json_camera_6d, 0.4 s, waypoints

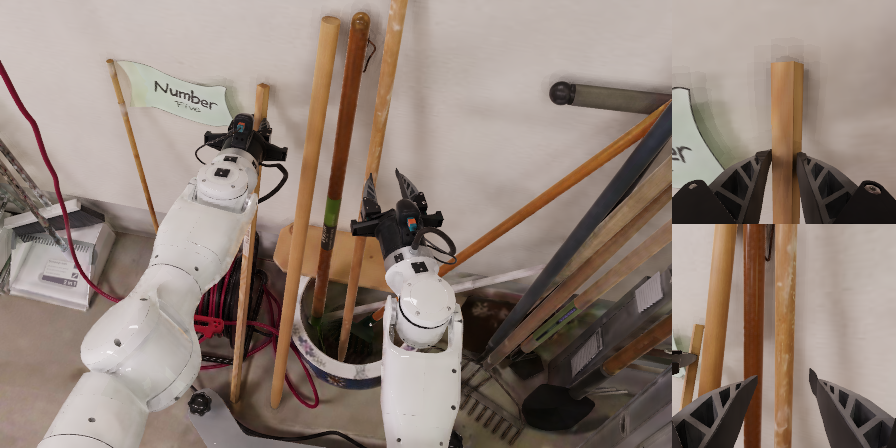R 83 -68 1054, -17 -81 56, 98 -10 16, 44. L -145 -189 1182, 15 -61 78, 98 21 -2, 22. Camera 1784, 0 -45 -90
{"right": {"position": [0.083, -0.068, 1.054], "rotation": [0.067, -0.581, -0.811, 0.982, -0.104, 0.155], "gripper": 0.044}, "left": {"position": [-0.145, -0.189, 1.182], "rotation": [0.156, -0.761, -0.629, 0.977, 0.213, -0.015], "gripper": 0.022}}

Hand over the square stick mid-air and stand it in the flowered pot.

{"right": {"position": [0.083, -0.068, 1.053], "rotation": [0.067, -0.580, -0.812, 0.982, -0.104, 0.155], "gripper": 0.050}, "left": {"position": [-0.146, -0.187, 1.178], "rotation": [0.155, -0.758, -0.634, 0.977, 0.212, -0.014], "gripper": 0.000}}
